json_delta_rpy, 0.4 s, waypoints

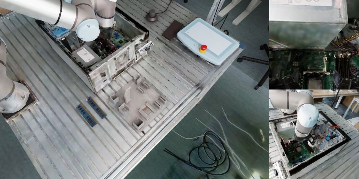R 461 -98 64, -26 0 -97, -1 100 0, 72. Camera 192 -630 763, 31 34 -89, 74 -68 0

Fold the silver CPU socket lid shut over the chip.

{"arm": {"position": {"x": -28.9, "y": 1.5, "z": 20.9}, "rotation": {"roll": -0.1, "pitch": 0.0, "yaw": 0.0}, "grip": 0.82}}
